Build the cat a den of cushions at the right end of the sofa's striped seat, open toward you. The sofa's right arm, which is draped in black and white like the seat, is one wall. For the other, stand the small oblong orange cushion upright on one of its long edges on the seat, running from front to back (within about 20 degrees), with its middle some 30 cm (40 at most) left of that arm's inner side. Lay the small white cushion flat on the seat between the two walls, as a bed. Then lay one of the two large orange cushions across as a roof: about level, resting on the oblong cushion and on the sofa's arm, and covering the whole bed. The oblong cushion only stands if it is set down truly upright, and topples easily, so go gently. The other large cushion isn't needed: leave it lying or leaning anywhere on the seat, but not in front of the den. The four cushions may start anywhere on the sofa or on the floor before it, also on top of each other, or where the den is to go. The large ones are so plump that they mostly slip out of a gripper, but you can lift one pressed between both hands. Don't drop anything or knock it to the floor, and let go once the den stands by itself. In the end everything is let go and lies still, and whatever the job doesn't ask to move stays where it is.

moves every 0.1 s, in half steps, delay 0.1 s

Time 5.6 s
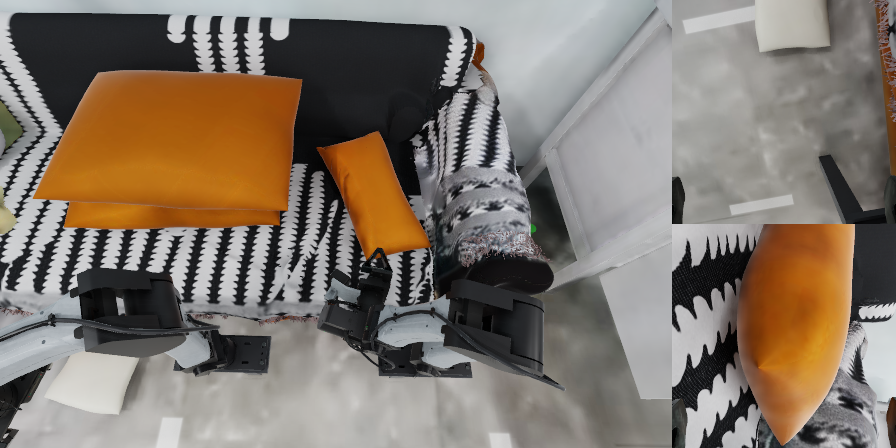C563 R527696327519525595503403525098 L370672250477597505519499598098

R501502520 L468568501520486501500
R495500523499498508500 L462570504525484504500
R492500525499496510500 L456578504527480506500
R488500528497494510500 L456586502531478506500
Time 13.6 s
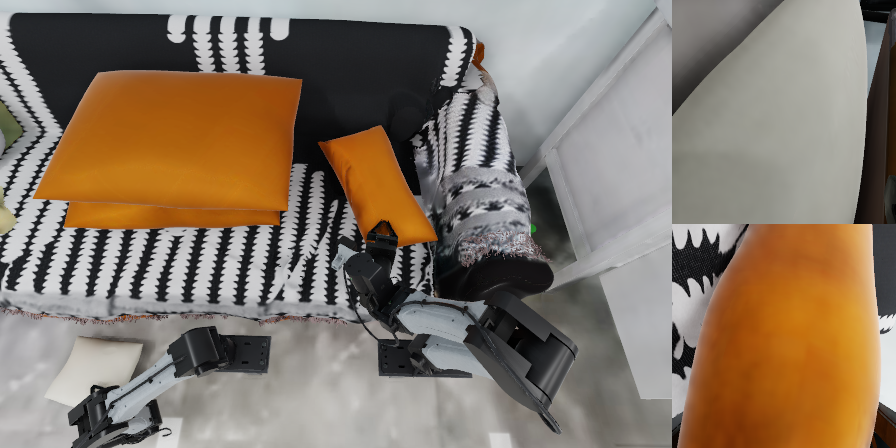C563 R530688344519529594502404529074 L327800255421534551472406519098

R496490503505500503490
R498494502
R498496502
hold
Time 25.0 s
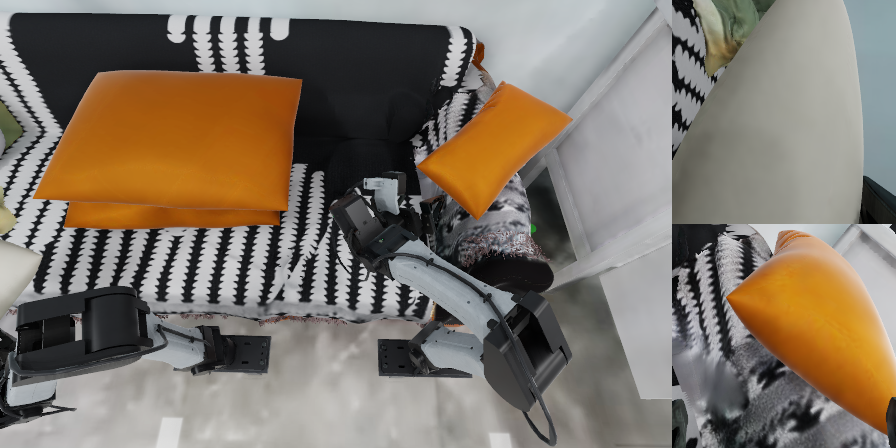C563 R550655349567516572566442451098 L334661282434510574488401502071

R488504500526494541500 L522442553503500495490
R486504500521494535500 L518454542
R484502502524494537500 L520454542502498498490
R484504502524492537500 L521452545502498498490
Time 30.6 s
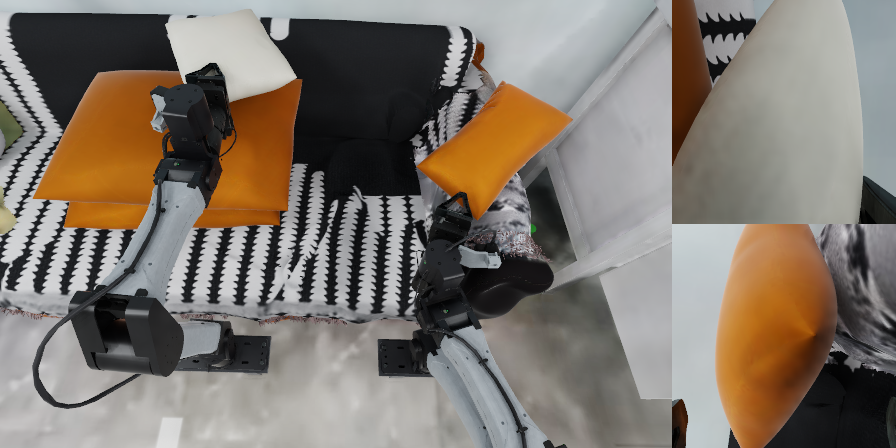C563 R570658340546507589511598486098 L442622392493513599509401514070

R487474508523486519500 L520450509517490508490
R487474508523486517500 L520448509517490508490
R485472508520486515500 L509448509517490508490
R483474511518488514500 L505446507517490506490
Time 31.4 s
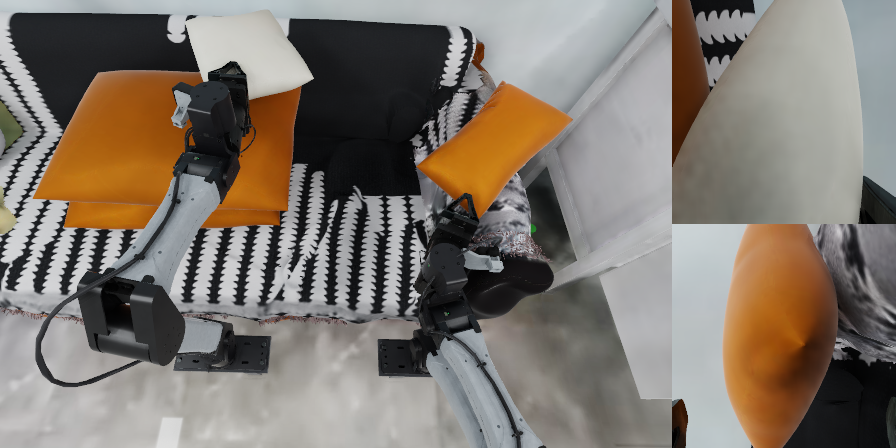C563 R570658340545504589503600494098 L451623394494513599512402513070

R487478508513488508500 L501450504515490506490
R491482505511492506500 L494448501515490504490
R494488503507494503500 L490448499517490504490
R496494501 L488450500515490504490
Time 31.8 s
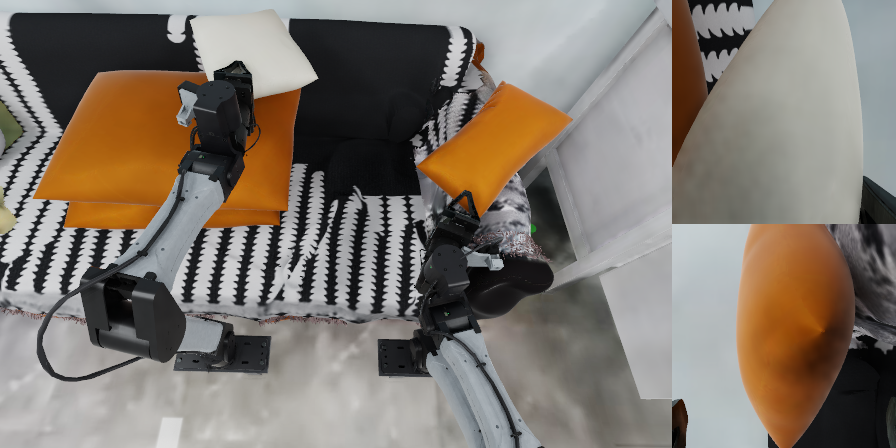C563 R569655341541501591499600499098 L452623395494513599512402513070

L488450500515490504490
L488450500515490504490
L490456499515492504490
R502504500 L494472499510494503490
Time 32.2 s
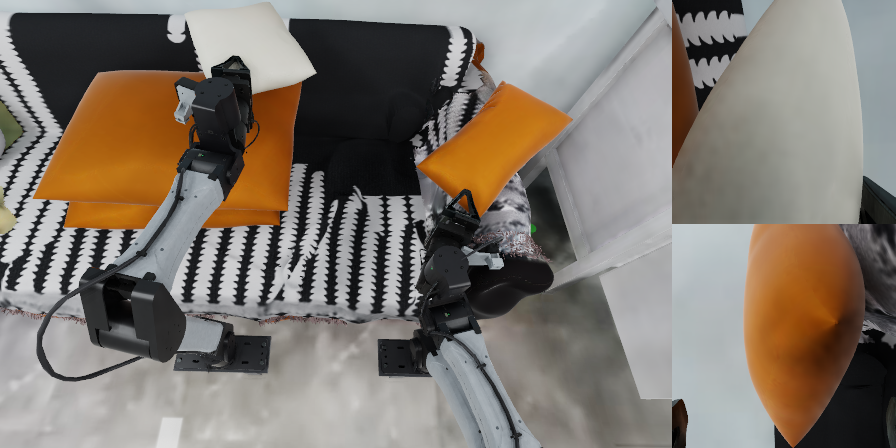C563 R568655341540500592499600501098 L451618395491508599513401509070

L498488498
hold
hold
hold
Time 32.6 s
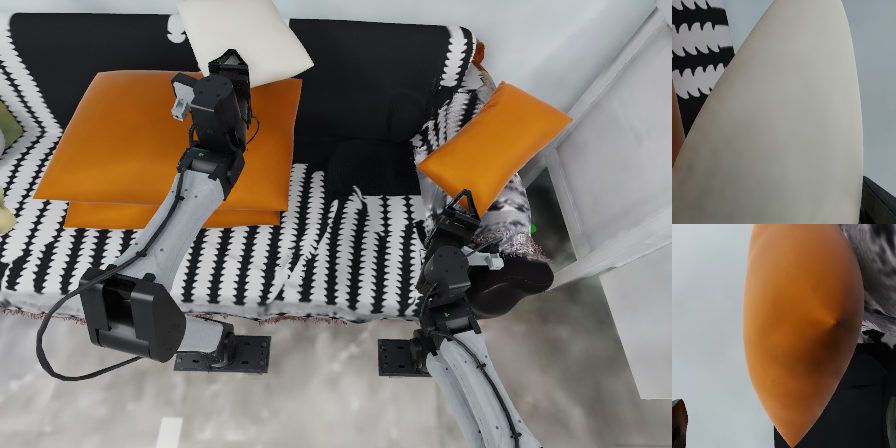C563 R568655341540500592499600500098 L450617395489505599514401507070

hold
L529508506498504500490
L558516512498506502490
L567518514498506502490
L571526514499506504490
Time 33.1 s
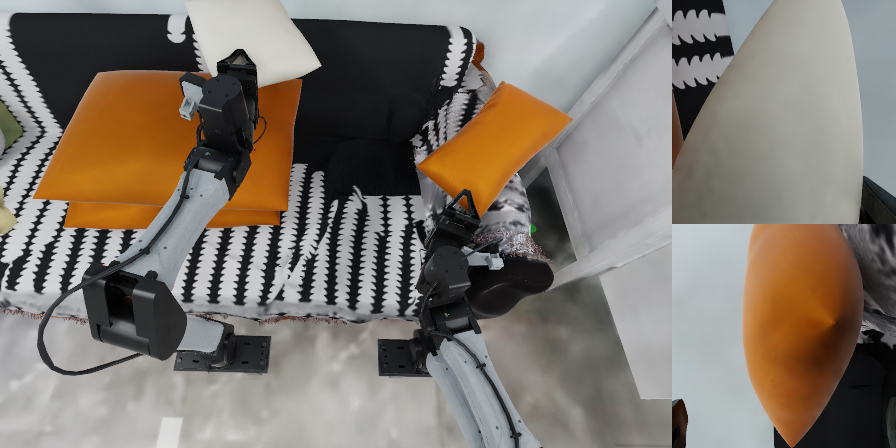C563 R568655341540500592499600500098 L459618396493506600515401507070

L565528513499504504490
L568524512501504504490
L552518509
L552522507500502502490
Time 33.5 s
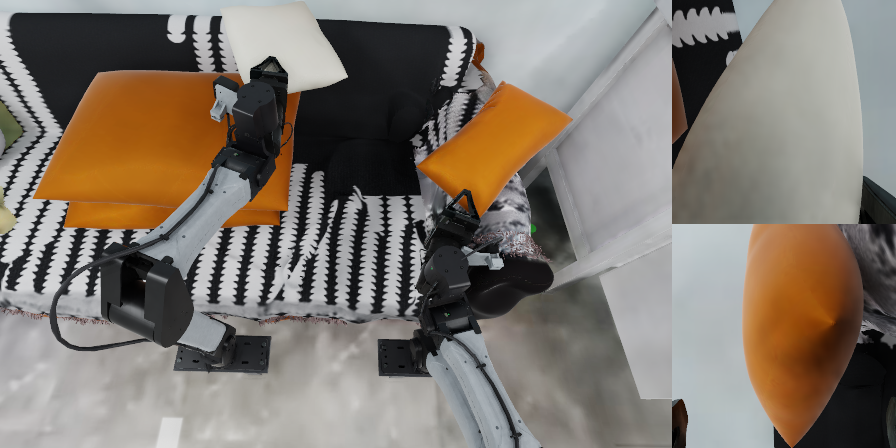C563 R568655341540500592499600500098 L471623398498507600518402507070

L553524504501500504490
L567532504501502504490
L553530502
L549536501499502504490
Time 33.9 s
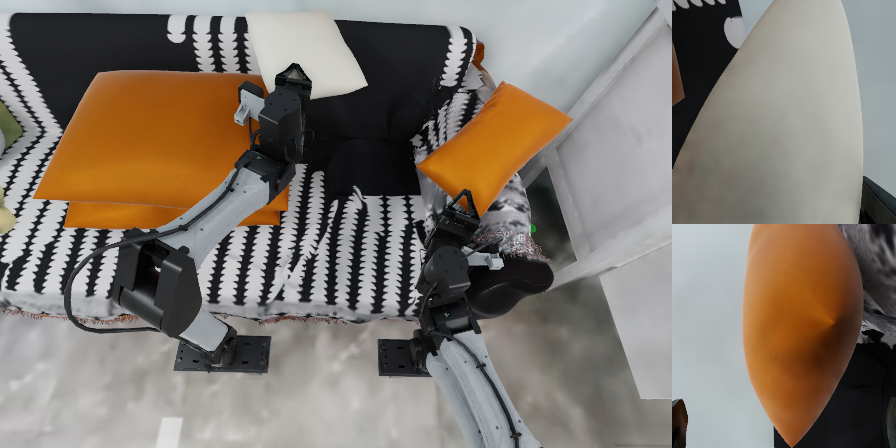C563 R568655341540500592499600500098 L482627398501507600520402507069

L548538497499500504490
L560548495497502505490
L550550497495502505490
L546560495493502507490
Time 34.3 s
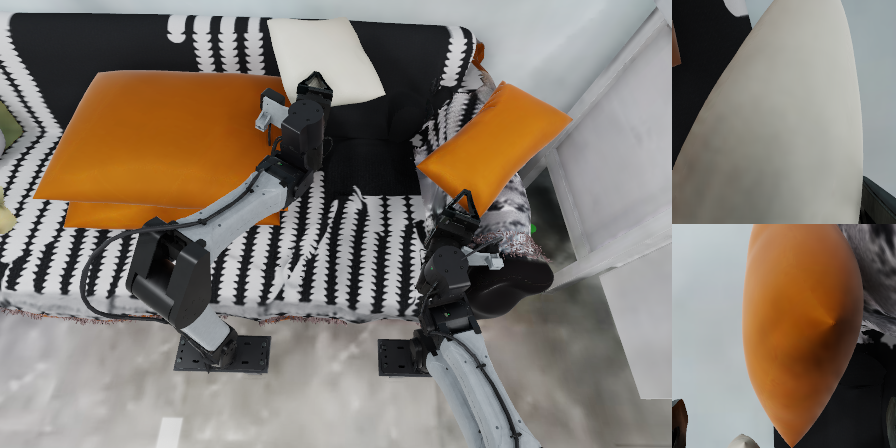C563 R568655341540500592499600500098 L492631397504507600521402506069

L543564492493500507490
L553574486493500507490
L543572488491502507490
L538584484489502510490
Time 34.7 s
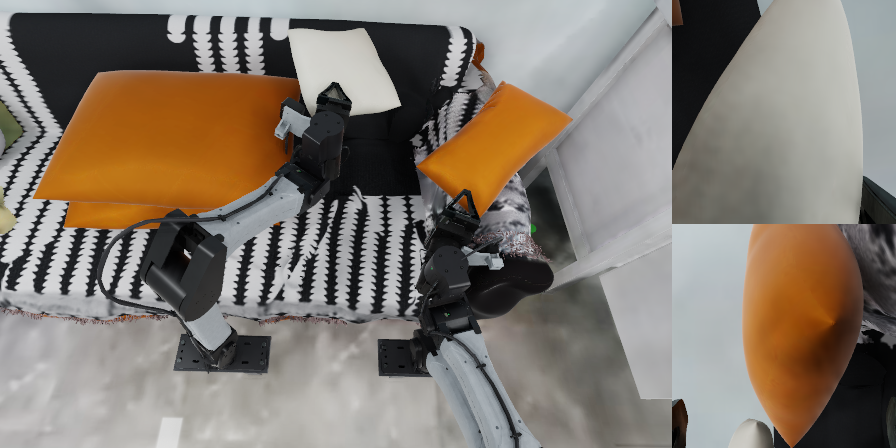C563 R568655341540500592499600500098 L502636395506507600522403505069

L532592483489500510490
L539602478487502510490
L534594481487502510490
L529596476487504510490
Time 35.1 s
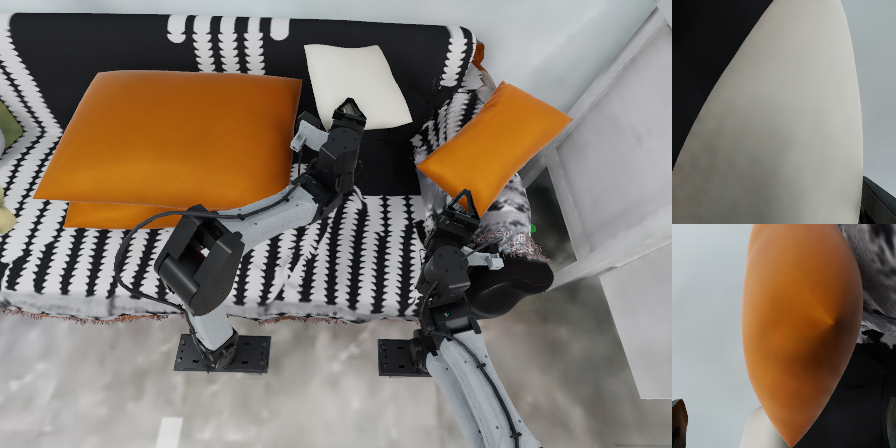C563 R568655341540500592499600500098 L509645392509509599525403507069

L522596472487504508490
L526606468487504506490
L520594473487504506490
L518598469486506502490
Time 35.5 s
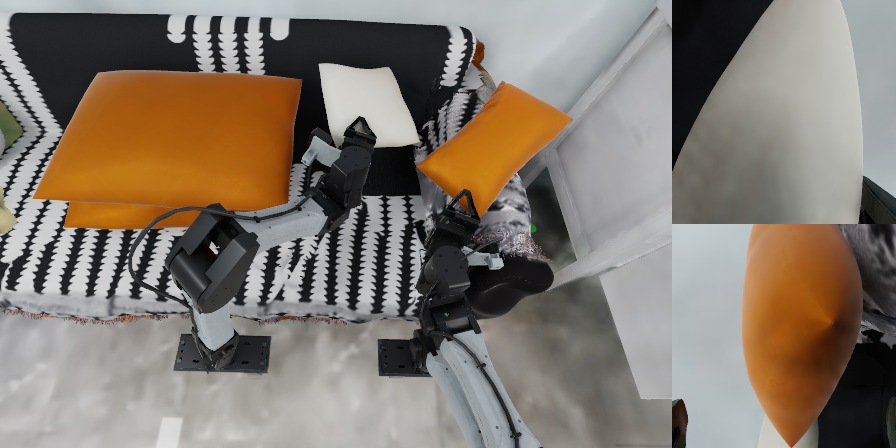C563 R568655341540500592499600500098 L515654388512512598528404508069

L511600464486508498490
L512608456483510494490
L511598464483508496490
L512598460483512492490
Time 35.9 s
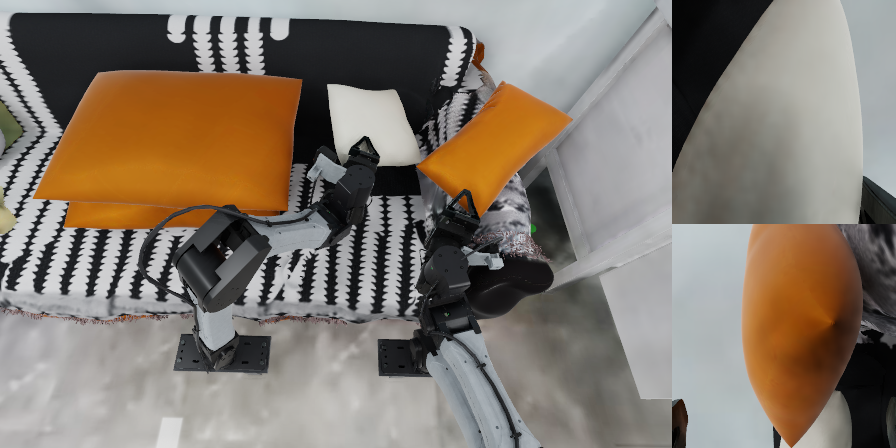C563 R568655341540500592499600500098 L517664382516516597528405511069

L512598456482516486490
L513610448480518485490
L512594458480516489490
L520592457480518485490
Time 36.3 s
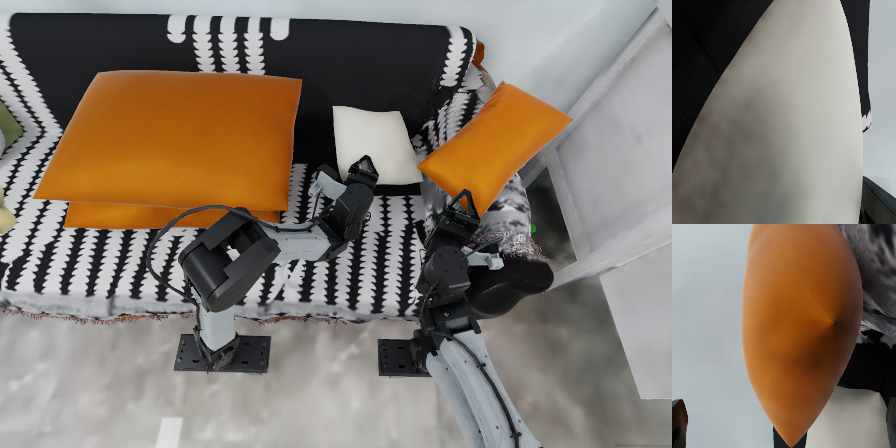C563 R568655341540500592499600500098 L519675377522521595524404515069

L523592452479520483490
L525600448479520481490
L516586459480516487490
L517576465482514488490
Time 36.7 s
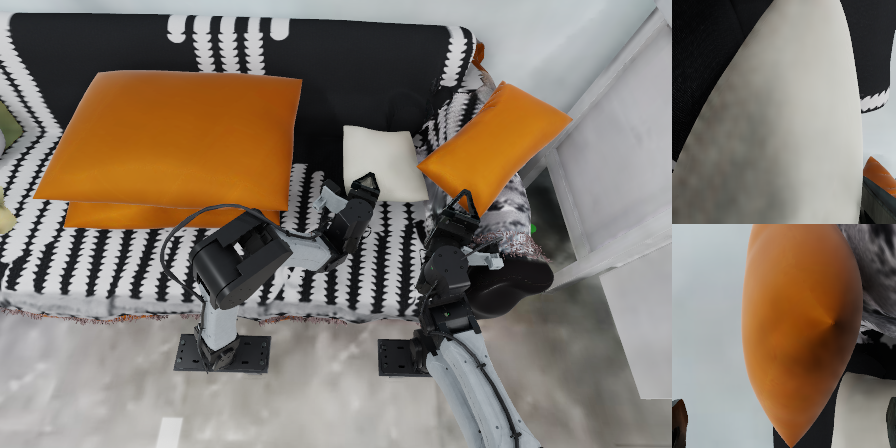C563 R568655341540500592499600500098 L523685371532525591519404519069

L516562469484512488490
L518564469484512488490
L515570467485510492490
L506562473485508496490
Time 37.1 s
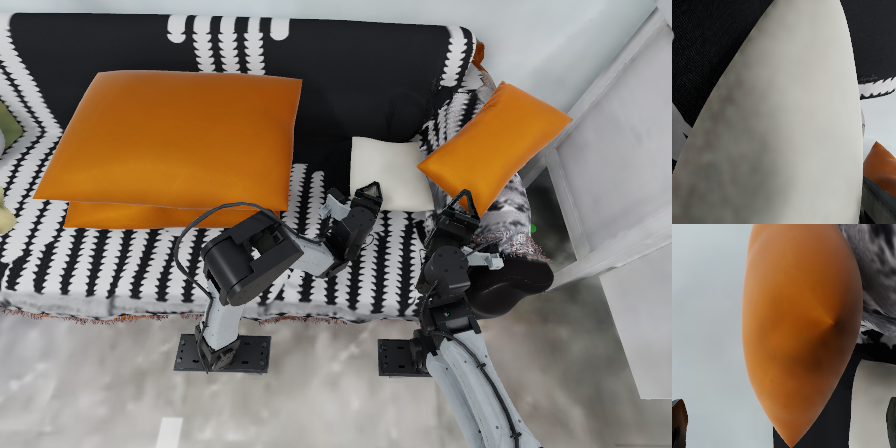C563 R568655341540500592499600500098 L527689369538525589513403521069

L502556475485506496490
L499550478488506498490
L501552478488506498490
L500556476486506500490
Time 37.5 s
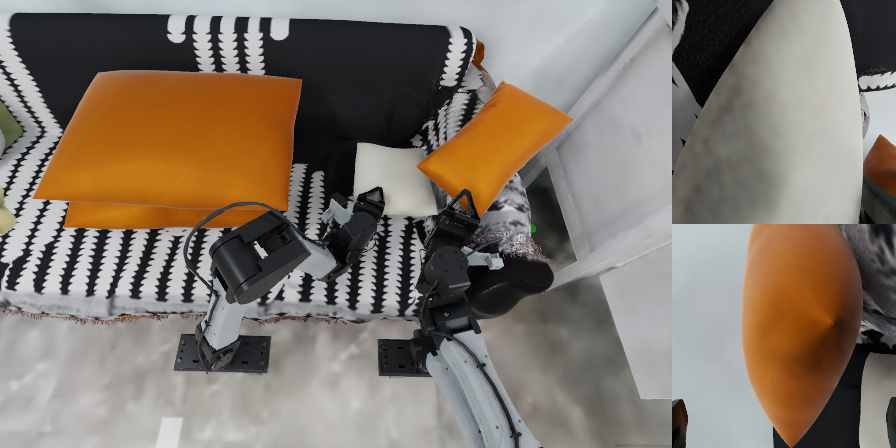C563 R568655341540500592499600500098 L529691368540525588511403522069

L500556476486506500490
L501554478486506500490
L497550480488506500490
L495544482488504500490
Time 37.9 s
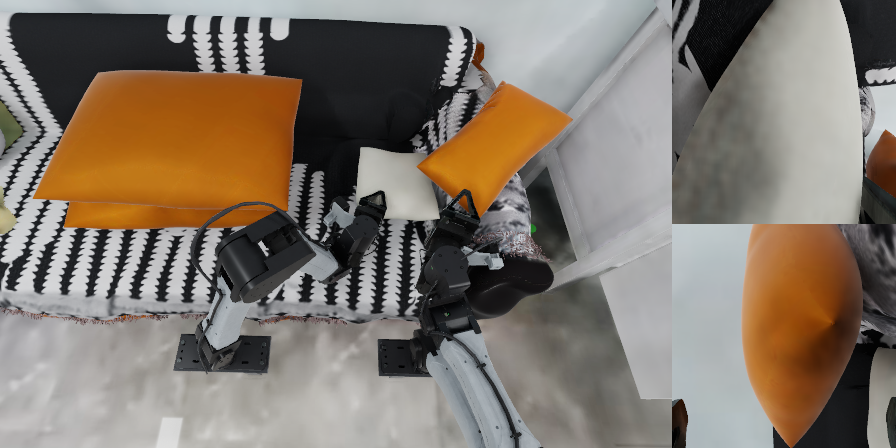C563 R568655341540500592499600500098 L531694366542526587510403524069

L492540485490504501490
L492538485490504501490
L492538485490504501490
L490540485488504504490
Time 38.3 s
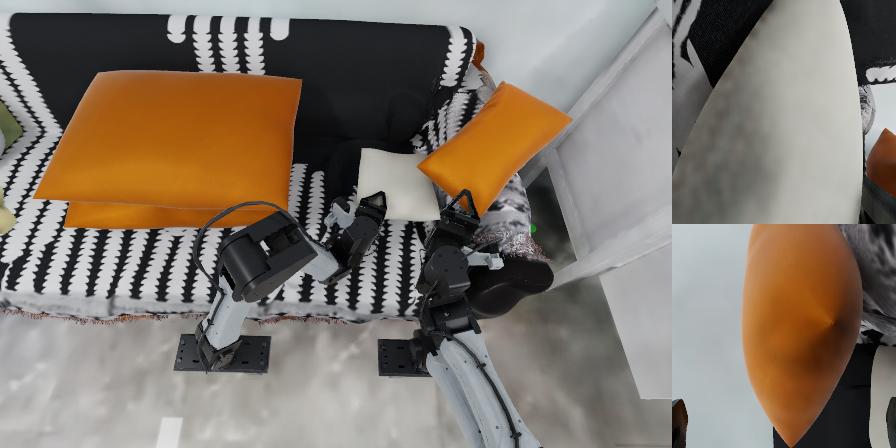C563 R568655341540500592499600500098 L531694366543525587509403524069

L490538485490502503490
L493526491492500503490
L495516495
L498506498
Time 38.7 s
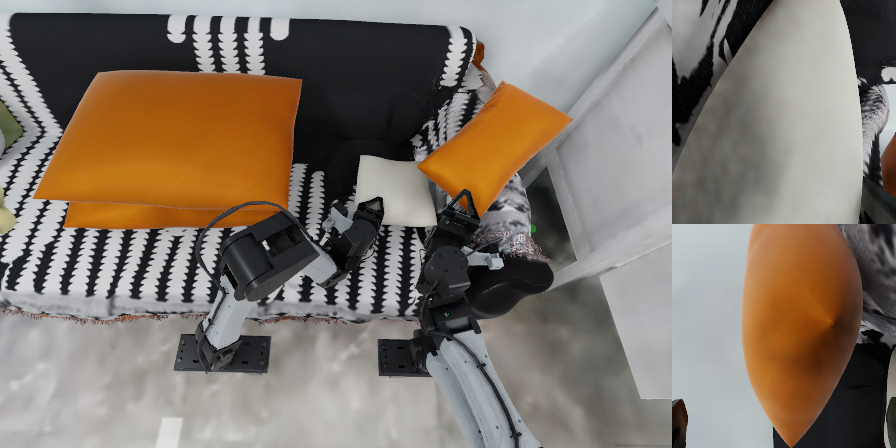C563 R568655341540500592499600500098 L530698365543529586510404527069

L498506498
L498504498
L498504498
L498504498
L498504498
L498504498
L498504498
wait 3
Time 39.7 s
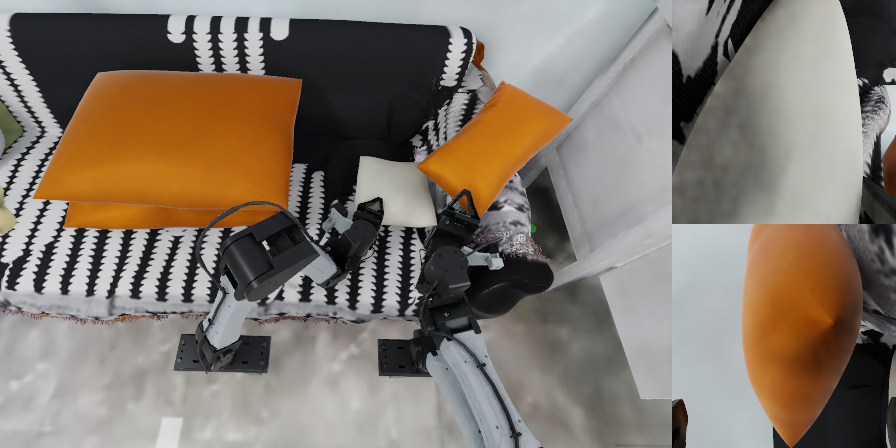C563 R568655341540500592499600500098 L530698365543529585510404528069

hold
L498502500500500502530
L498500500500500502530
L498500500500500502524
hold
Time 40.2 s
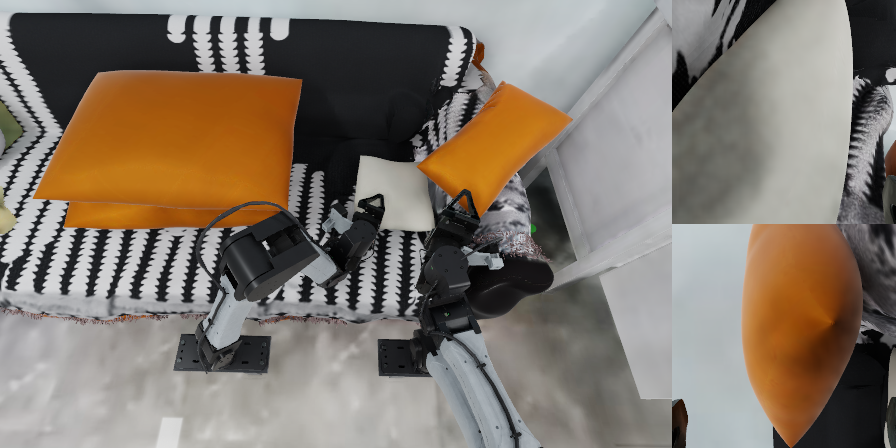C563 R568655341540500592499600500098 L529699364543530585511405528097

L500496502
L500496502
L500494502
L500496502
L491496479
L479494457
L468490434
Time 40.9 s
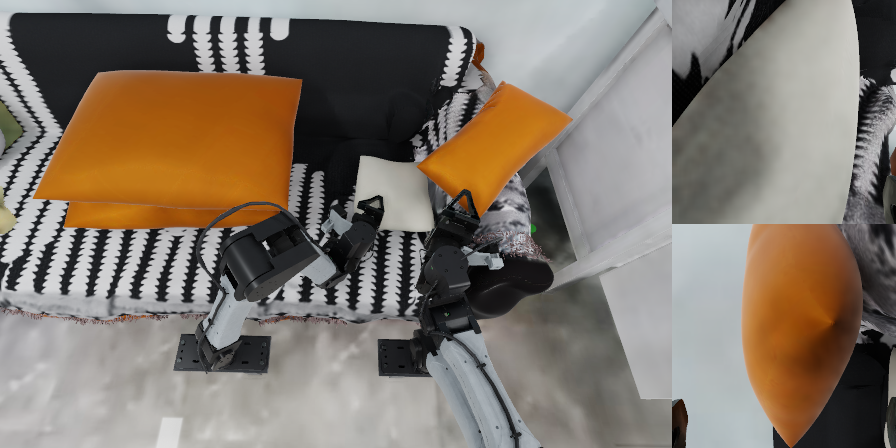C563 R568655341540500592499600500098 L528701362543532585513405529097

L463482427
L462480433503496495500
L453472442501496492500
L444462450499498490500
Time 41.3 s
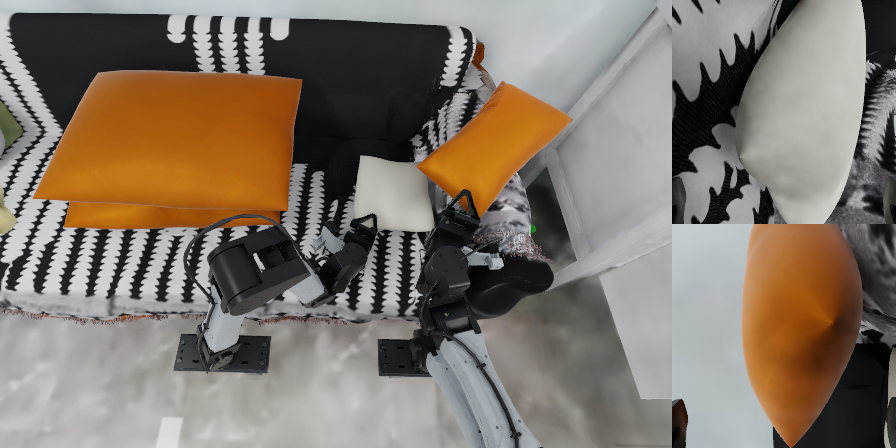C563 R568655341540500592499600500098 L523701348545533583517406529097

L436454453498498488500
L459458472500498488500
L456462478496502488500
L445464482493506491500
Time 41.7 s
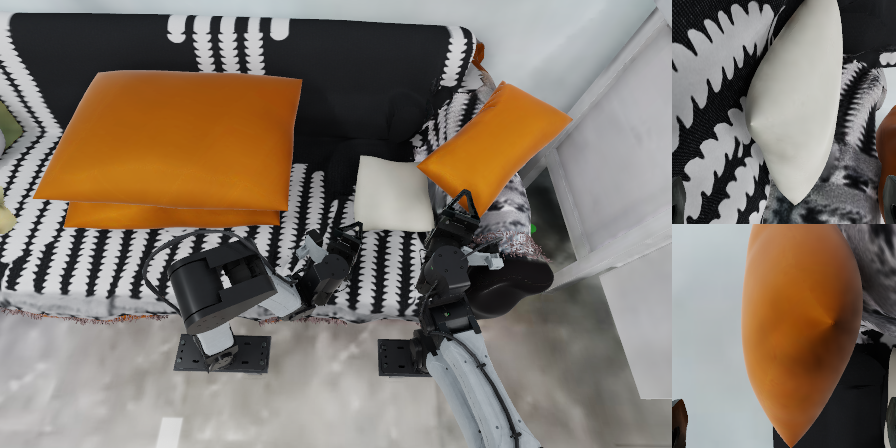C563 R568655341540500592499600500098 L514695342547531583514405528097

L430460478489510492500
L428454478490512489500
L433464473491516493500
L447486471490516497500
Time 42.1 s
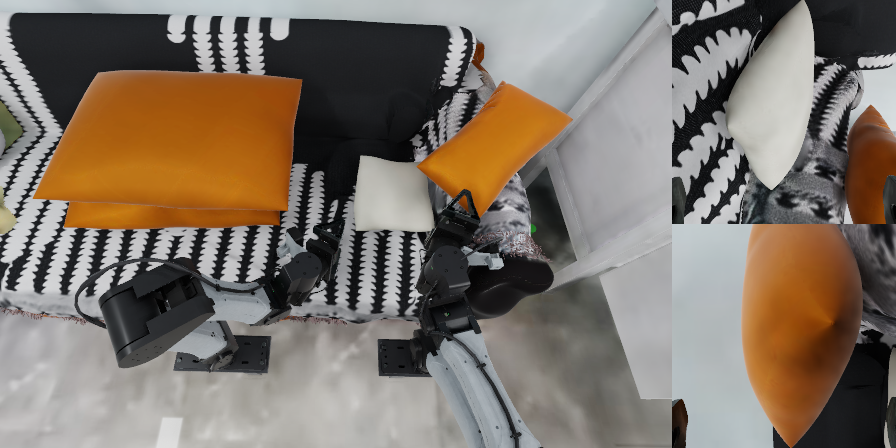C563 R568655341540500592499600500098 L502685339552528581507404529097

L449486469490518501500
L448484465492520503500
L457490470495518505500
L457490470497516505500
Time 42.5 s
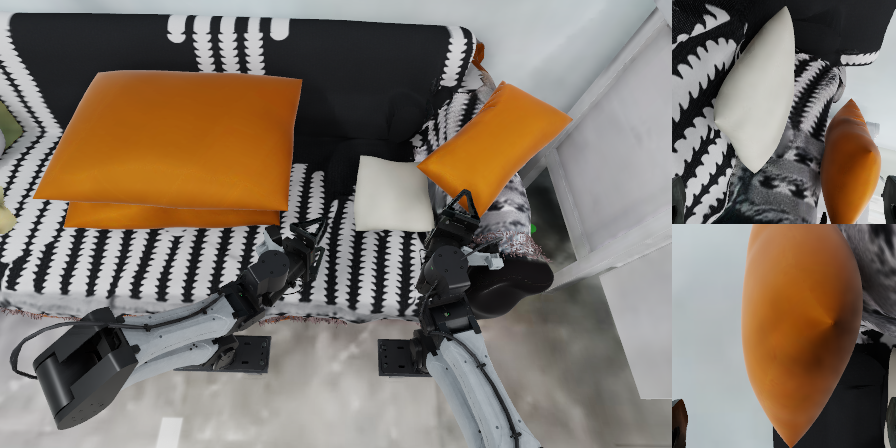C563 R568655341540500592499600500098 L492676336557523579502404527097

L453496468495516507500
L453500470497512507500
L448488475501510504500
L444496480501508506500
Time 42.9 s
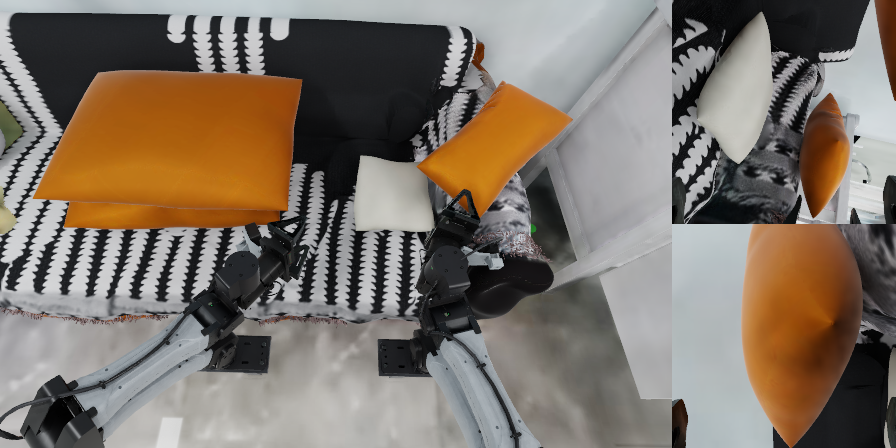C563 R568655341540500592499600500098 L484670333560519578501403523097

L435494483501504506500
L433488486505502505500
L437482487507500505500
L450484489505502503500
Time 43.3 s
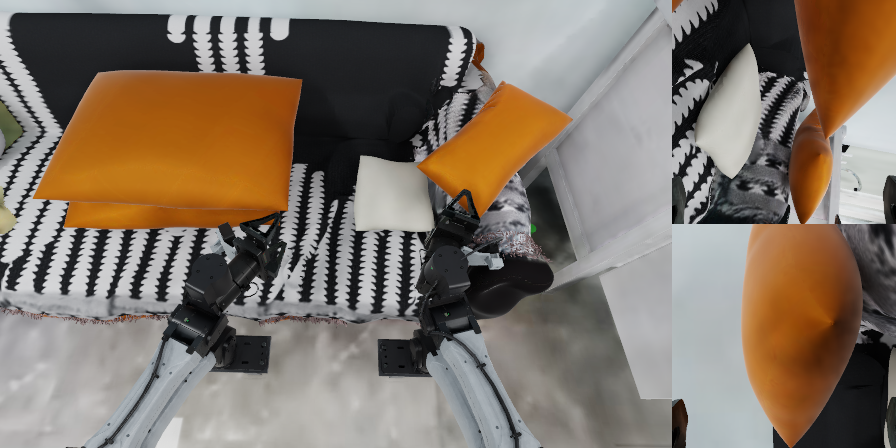C563 R568655341540500592499600500098 L469668334552517584500402520097

L452474491508502503500
L448462493513500504500
L459456494515502504500
L459450496517502504500
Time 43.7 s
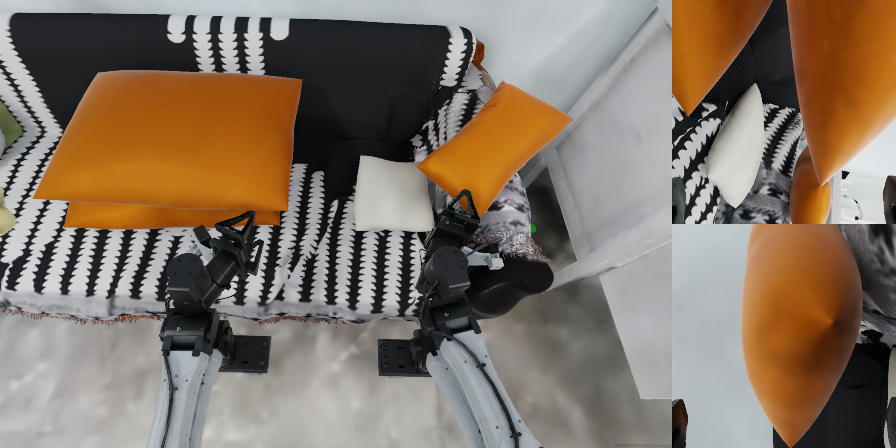C563 R568655341540500592499600500098 L456669335542518589499402520097

L453450499519502505500
L450452501517500506500
L446452504517500508500
L448446504520502509500
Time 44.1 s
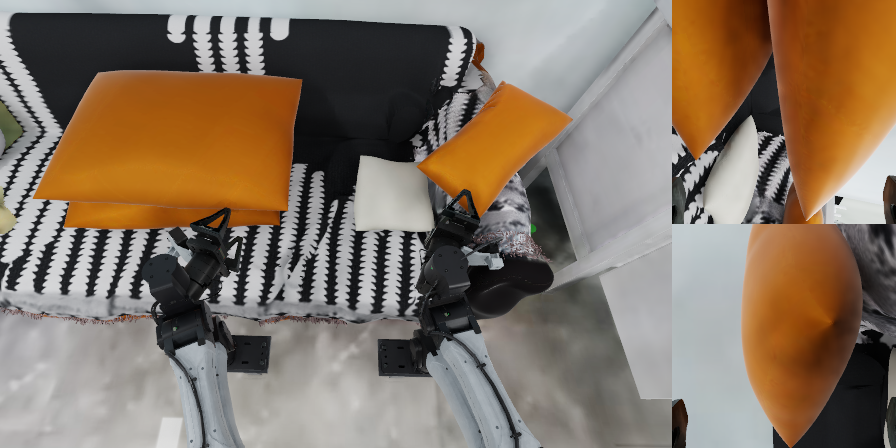C563 R568655341540500592499600500098 L444669336535517592496402520097

L440442505520500511500
L460444502520502513500
L458446502520504515500
L448448502520502515500
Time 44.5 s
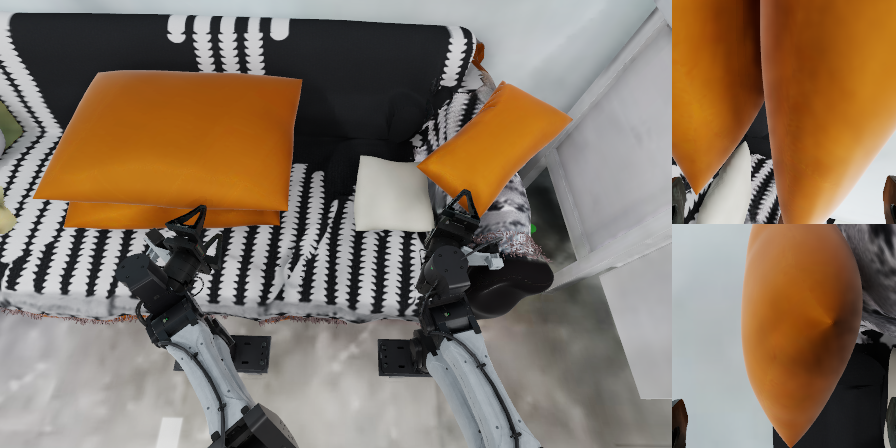C563 R568655341540500592499600500098 L434667337529515595495402517097

L426452503516496516500
L446454502516498516500
L450452501517500520500
L441454501517500520500
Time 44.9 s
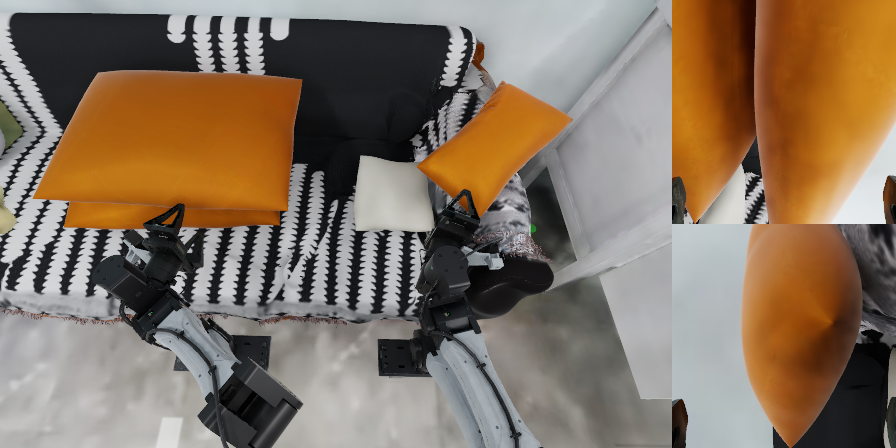C563 R568655341540500592499600500098 L423666337522513597493401515097

L419460502513494516500
L438462503513498516500
R506500515 L440460505513500520500
R512502529 L434460506513498520500
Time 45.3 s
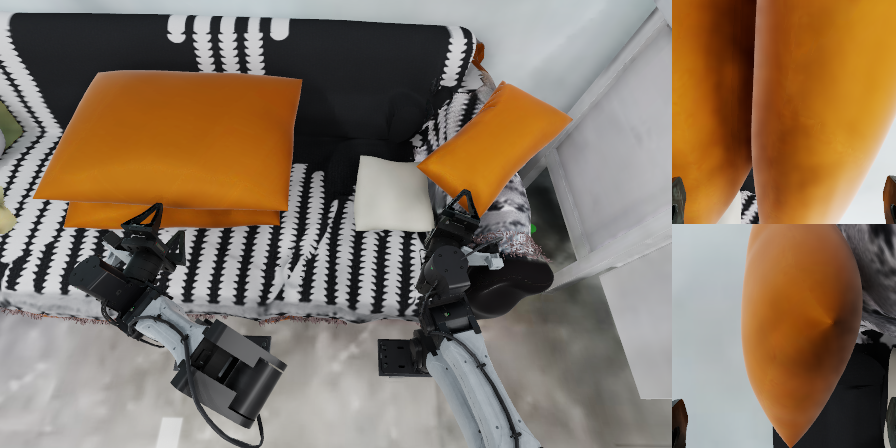C563 R569655341540501592499600500098 L412667337516513598491401515097

R516500542 L416458506511494521500
R505482534510494503500 L434462504511498519500
R501466536517492504500 L434462506511498519500
R501456536521492503500 L434458508511498521500
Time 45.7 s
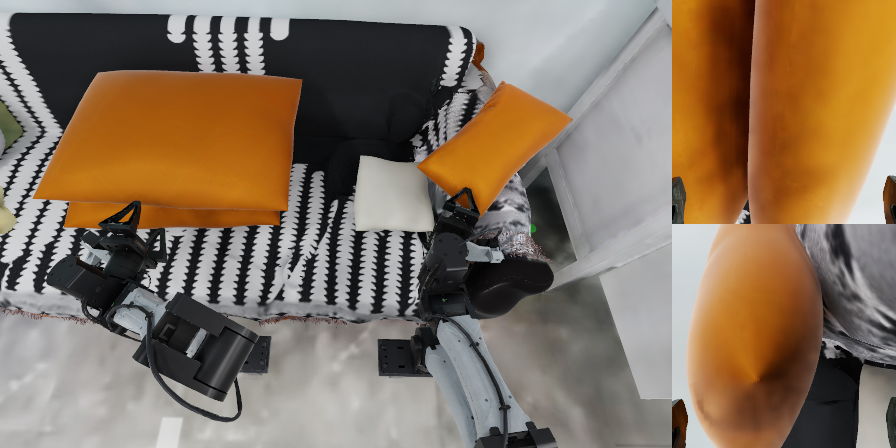C563 R572662346542508590500600491098 L400666338511512599493401513097

R504456540521494503500 L426460509509498517500
R501450536520494501500 L436462507508498515500
R501448532520494501500 L446464506508498515500
R502450528518494501500 L456468504508500513500
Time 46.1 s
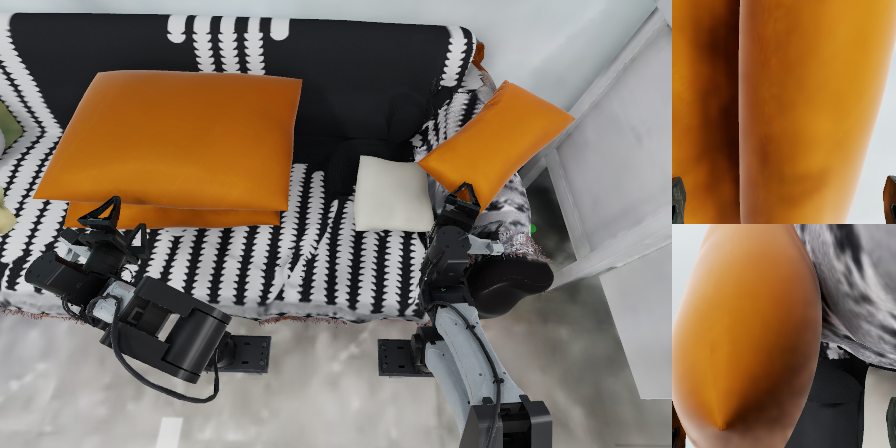C563 R574663351542508591500600492098 L390664340507511599496401511097

R502452524516496500500 L460470504508500511500
R501454522516496500500 L464470503507500509500
R503454520516498500500 L470472502505500507500
R503454518514498500500 L470472502505500507500
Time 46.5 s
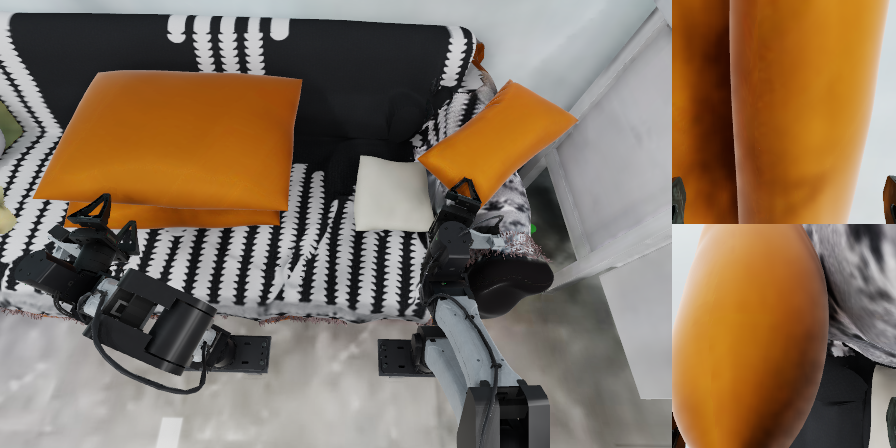C563 R574663354540507592499600493098 L386663341506510599498401510097

R505454518514500500500 L470474502505500505500
R505456518514500500500 L470478500505500505500
R506456515514500500500 L472478500505500503500
R506458511514500500500 L478478499505500503500
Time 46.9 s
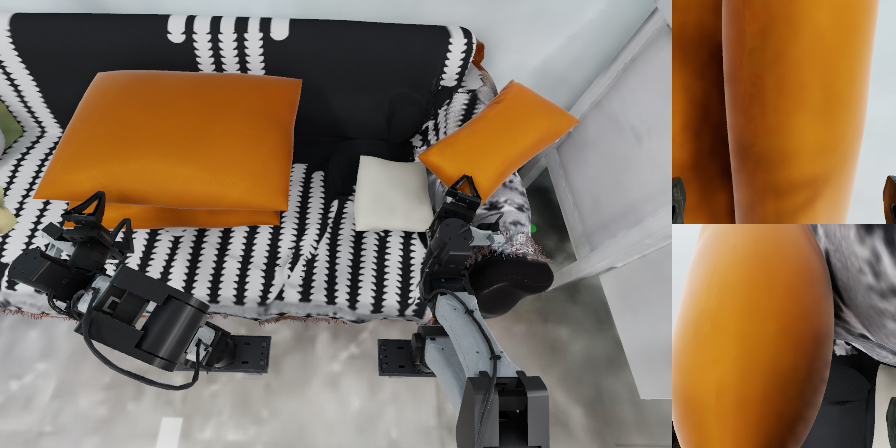C563 R574662355539507592499600493098 L383662342505509599499400510097

R505460509514500500500 L484478498505500503500
R505462507512502498500 L486480498
R505464507512502498500 L488480498
R505464505512502498500 L488482498
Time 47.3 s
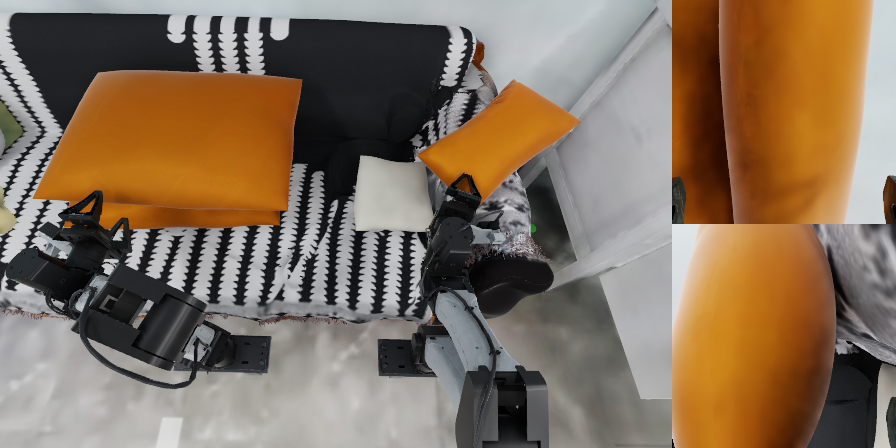C563 R574662356538506592499600493098 L382661342505509599499400509097

R505466505510502499500 L490484499
R505470503510502501500 L496490499
R504472501508502501500 L500494500
R504480499506502499500
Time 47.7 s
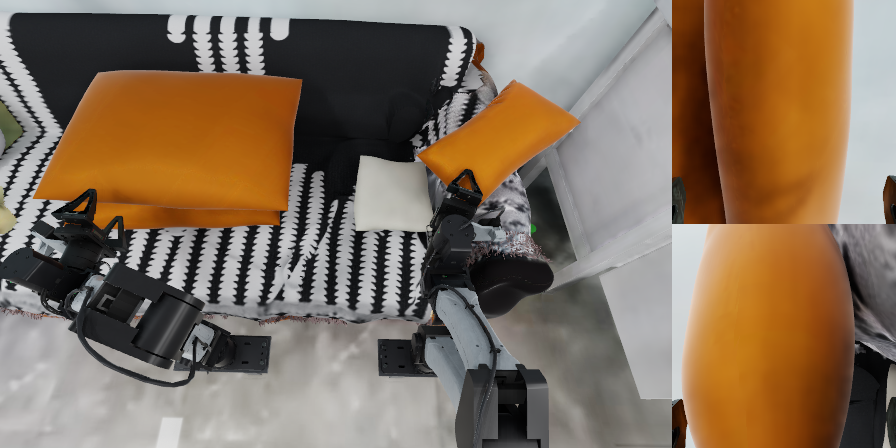C563 R574660357538504592499600496098 L381659341505508600500400508097

R504488497
R504492497
R504492497
R504492497
R504492497
R504492497
R504492497
R504494497
